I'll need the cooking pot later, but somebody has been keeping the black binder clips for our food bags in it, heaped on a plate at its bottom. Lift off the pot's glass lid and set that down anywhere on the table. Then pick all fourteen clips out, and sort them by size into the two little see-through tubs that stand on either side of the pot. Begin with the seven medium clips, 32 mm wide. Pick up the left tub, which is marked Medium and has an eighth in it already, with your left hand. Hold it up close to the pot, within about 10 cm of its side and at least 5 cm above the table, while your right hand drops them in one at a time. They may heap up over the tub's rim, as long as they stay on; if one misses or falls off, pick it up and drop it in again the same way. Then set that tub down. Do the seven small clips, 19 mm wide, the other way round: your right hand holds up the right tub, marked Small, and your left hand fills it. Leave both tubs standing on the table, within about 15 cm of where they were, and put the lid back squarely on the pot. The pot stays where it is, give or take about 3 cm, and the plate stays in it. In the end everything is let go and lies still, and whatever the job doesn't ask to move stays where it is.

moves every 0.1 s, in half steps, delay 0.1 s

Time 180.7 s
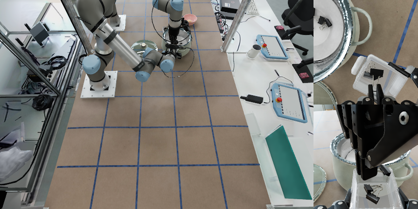C561 R535718484520546587598500478064 L533710485500600500528500404009

L492504482
L496502490
L498502494
hold
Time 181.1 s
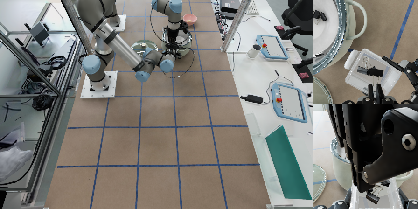C561 R535718484520546587598500478064 L531710482500600500530500405009

hold
hold
hold
hold
L500498502500500500523
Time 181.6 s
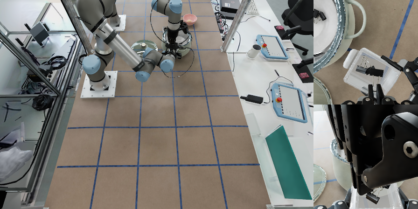C561 R535718484520546587598500478064 L531711481500600500530500405009

L500498502500500500523
L500498502500500500523
L500498502500500500523
L500498502500500500511
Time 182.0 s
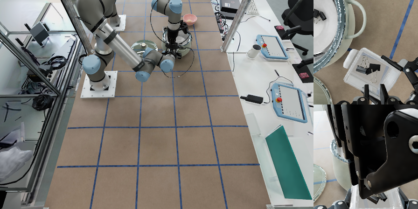C561 R535718484520546587598500478064 L531711481500600500530500405026

hold
hold
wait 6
L531496547500482500500
L590486658500440500500
